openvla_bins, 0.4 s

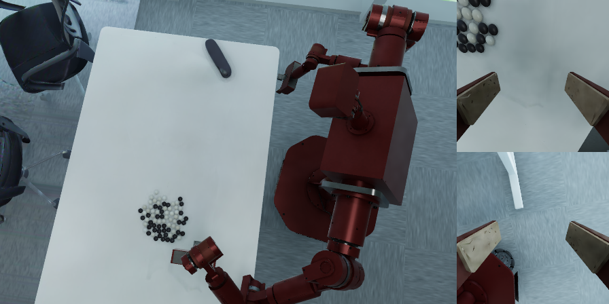R 269 -343 1753, -31 14 94, 31 -92 24, 74. L -112 372 1227, -1 22 98, 99 14 -2, 74. Base. Camera 1371, 0 -22 -98

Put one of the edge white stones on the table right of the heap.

128 128 128 128 128 128 255 128 128 128 128 128 128 255 143 121 122
